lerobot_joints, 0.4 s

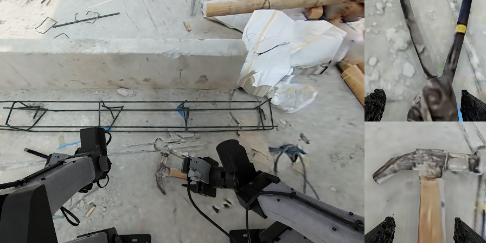R joints 29 75 16 8 -35 -38, 186 2 42, 18 74 -64, 98 -20 3, 54. L joints 10 88 28 -16 -42 -70, 209 361 20, 6 69 -72, 100 -9 0, 69. Camera 68 35 641, 46 -4 -89, -4 -100 2
{"right_j1.pos": 29.2, "right_j2.pos": 75.2, "right_j3.pos": 16.3, "right_j4.pos": 8.1, "right_j5.pos": -35.2, "right_j6.pos": -37.6, "right_grip.pos": 58, "left_j1.pos": 10.3, "left_j2.pos": 87.5, "left_j3.pos": 27.8, "left_j4.pos": -16.3, "left_j5.pos": -42.4, "left_j6.pos": -69.8, "left_grip.pos": 74}

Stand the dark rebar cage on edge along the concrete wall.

{"right_j1.pos": 19.0, "right_j2.pos": 62.0, "right_j3.pos": 29.6, "right_j4.pos": -26.8, "right_j5.pos": -30.8, "right_j6.pos": -35.2, "right_grip.pos": 64, "left_j1.pos": 10.7, "left_j2.pos": 75.5, "left_j3.pos": 38.5, "left_j4.pos": -34.6, "left_j5.pos": -36.0, "left_j6.pos": -56.2, "left_grip.pos": 74}
